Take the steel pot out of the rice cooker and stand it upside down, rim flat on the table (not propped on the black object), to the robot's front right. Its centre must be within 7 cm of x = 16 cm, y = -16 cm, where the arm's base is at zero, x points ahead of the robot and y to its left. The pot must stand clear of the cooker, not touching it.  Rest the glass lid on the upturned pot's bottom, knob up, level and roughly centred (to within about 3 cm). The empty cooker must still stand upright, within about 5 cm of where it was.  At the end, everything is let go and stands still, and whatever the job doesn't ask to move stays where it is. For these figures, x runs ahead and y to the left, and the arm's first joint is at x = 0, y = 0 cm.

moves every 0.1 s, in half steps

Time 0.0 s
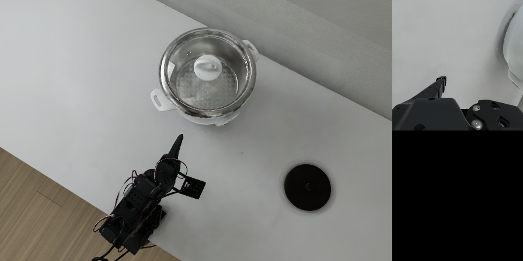C576 R492710279536584540467552421116

R507466503510504491477
R513434505521508485477
R516416509527510482464
R515414511527508482476
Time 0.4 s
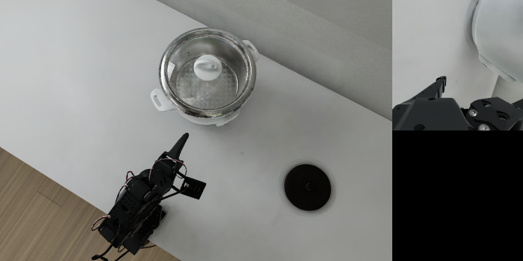C576 R495695281548571551472568433081

R511416514525504484470
R510412518525502484481
R507412523525498484475
R504412526526496486483
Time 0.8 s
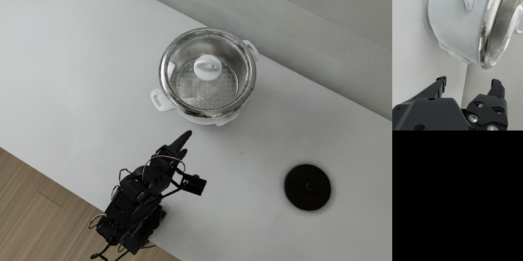C576 R498676285557554562480582447048

R507422539521492491484
R508430554516488496492
R510454561511488502500
R512472563507488505500
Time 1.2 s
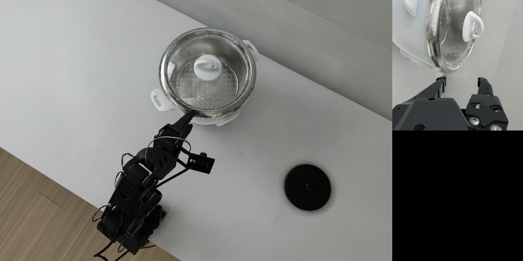C576 R501663296554545571485588456037

R512486553501492506500
R509488555501490504500
R510490561501490504500
R509494555501492504500
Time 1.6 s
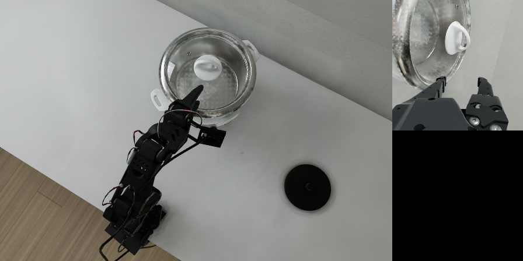C576 R504661308549546574485588456037

R501496531
R500498527500496502500
R501500533500494502500
R499502531500494502500
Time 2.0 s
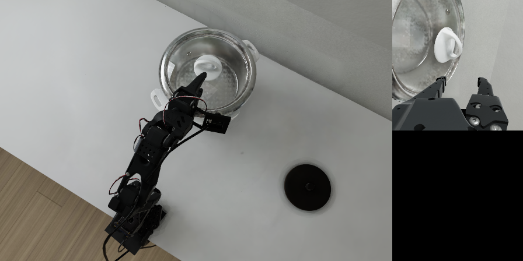C576 R505661314547545576485589456037

R498500525
R498500519
R498500517500496502500
R498502517
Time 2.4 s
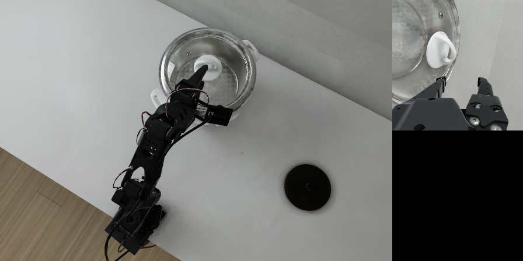C576 R506660317546545577486589457037

R498502517
R496502517
R495502513
R495504507
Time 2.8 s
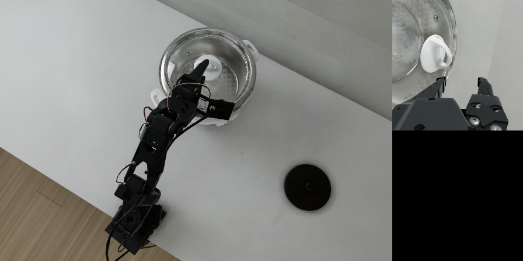C576 R506660320545544578486589458037

R495504503
R495506503
R495506503
R494506501
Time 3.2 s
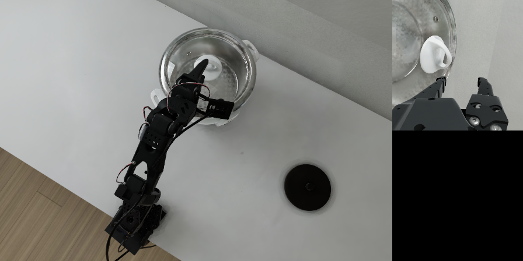C576 R506660320545544578486590458037

R496504501
hold
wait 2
R503514514500498500500
R506528527
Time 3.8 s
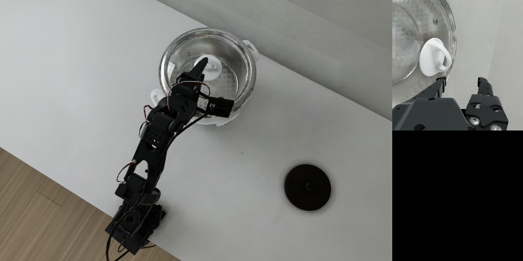C576 R506661322544544578487590458037

R511528530
R514520526
R510510516
R507500513502500500494
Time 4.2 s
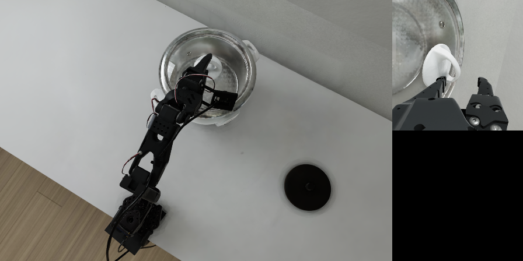C576 R508666327543546578485588455036

R508500517502500500494
R507502515
R507502511
R504500507
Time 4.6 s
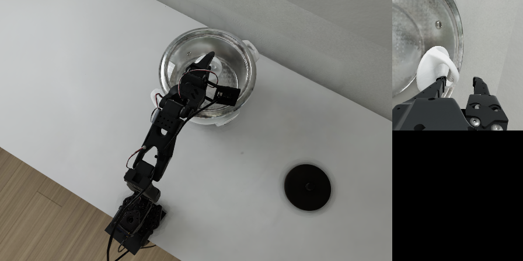C576 R510668329543547578485588455031

R504496509502500500481
R505492511502500500481
R502492510502500498488
R501494504502500500485
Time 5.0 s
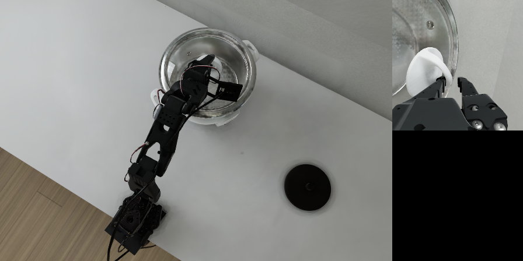C576 R511667332543545578486589457010

R502496500500500500487
R500498500500500500495
R500498500500500500495
R500496498502500500495
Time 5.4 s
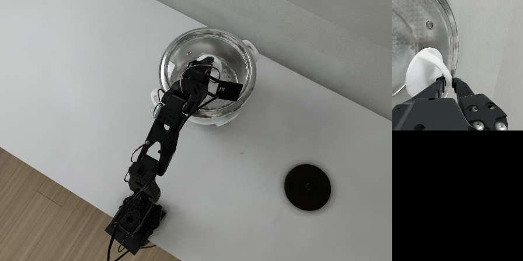C576 R511667332543545578486589457006

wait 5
R500478500507500496495
R500460498513500493495
R497448495514500491495
R496434491518500490495
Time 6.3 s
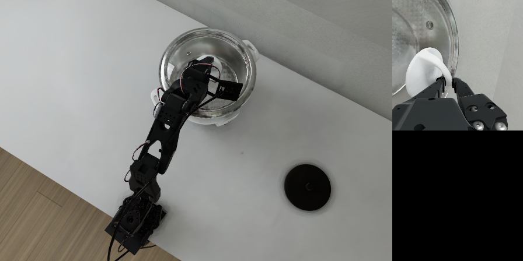C576 R511665332543546578485588456006

R492424481522500489495
R485418471524500488495
R488438476518500490495
R494448485518500490495
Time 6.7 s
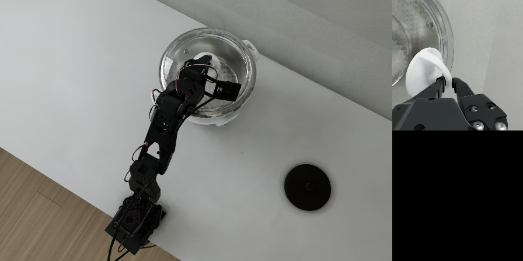C576 R509660330544542580487590459006

R498458490515500493495
R498462490515500493495
R498464492515500493495
R498466492513500493495
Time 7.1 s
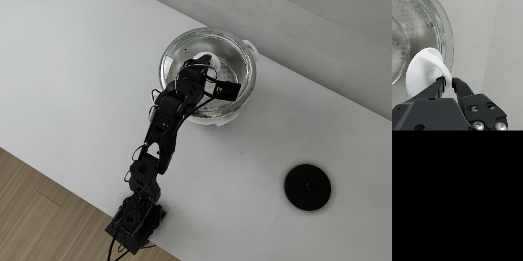C576 R509658329544540580488591461006

R496468493513500493495
R497480495507500496495
R500494498
hold
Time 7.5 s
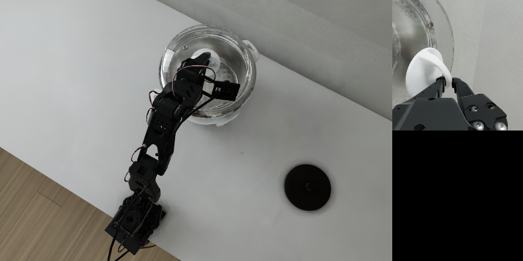C576 R508654328545536582490593465006

hold
hold
hold
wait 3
R470502503498490500495
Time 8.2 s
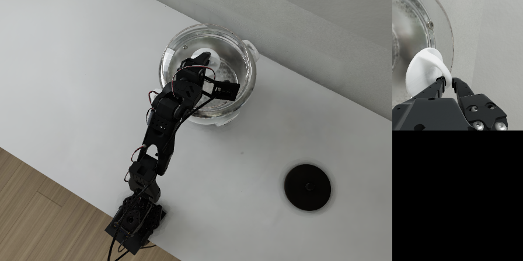C576 R508654328544536582490593465006

R441502503497480503495
R425500505496474501495
R428494500500474500495
R431496495498476500495
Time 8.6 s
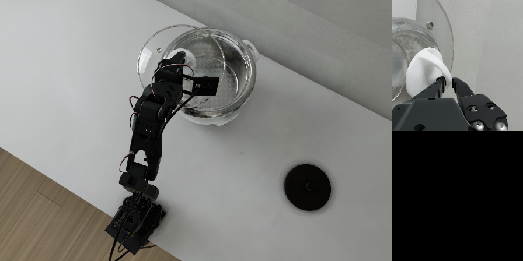C576 R493654329529539587495592461006

R430500498498474500495
R428502492496472499495
R429502487494474499495
R431502487494474499495
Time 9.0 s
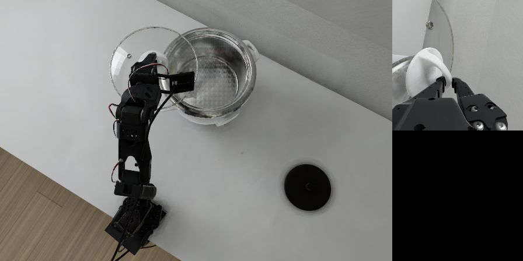C576 R478654328511541591501591459006

R432504483496472499495
R434508478494472499495
R435508478493472497495
R437512475493472497495
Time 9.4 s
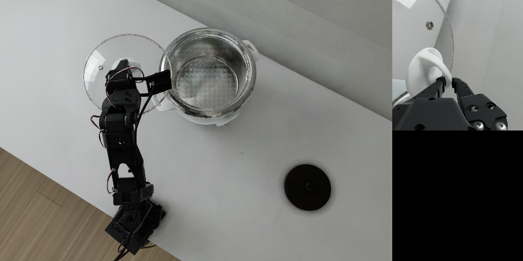C576 R464654324493543590508590458006

R438514471495470497495
R442514472495472497495
R445522474497472497495
R442530472497470497495
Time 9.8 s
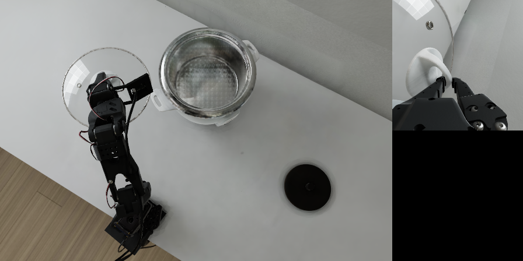C576 R451658317475546585517589457006

R447532475497472497495
R461546482499480496495
R470560484502484498495
R472570484499484496495
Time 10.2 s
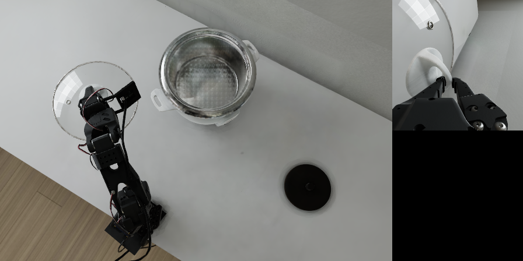C576 R443668313463546581523589460006

R481572490499490496495
R493570495
R497572497
R497572497
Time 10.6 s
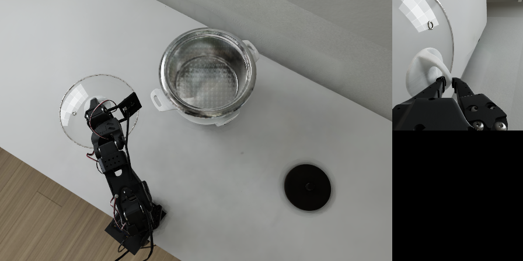C576 R442682312461546580524589460006

R498572498
R500570498
R499574496499498494495
R499572496497498495495
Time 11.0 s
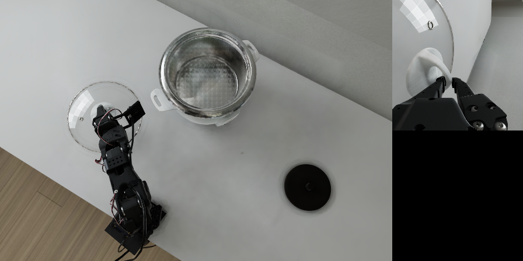C576 R441695312461544581523590462006

R499562496497498495495
R499538496
R501532494
R499532496
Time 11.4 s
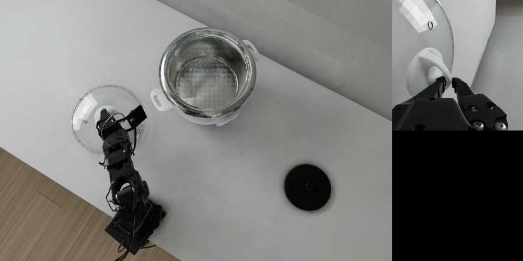C576 R441702313462544581523590462006

R501534494497498495495
R501524494
R501520494
R499520494
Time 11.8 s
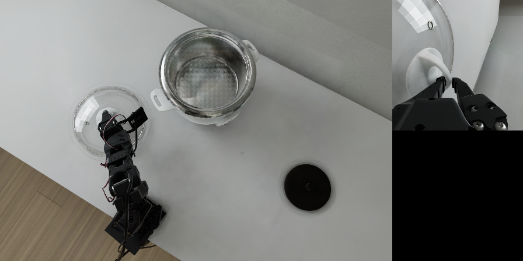C576 R441705313462544581523590462006

R499524494
R501526494
R500524492
R500520492
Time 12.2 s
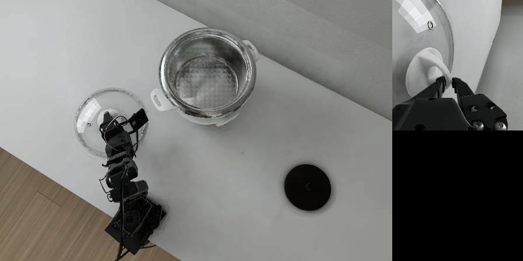C576 R442708313462544581523590462006

R501514494
R500512492
R500512492
R500512492497498495495
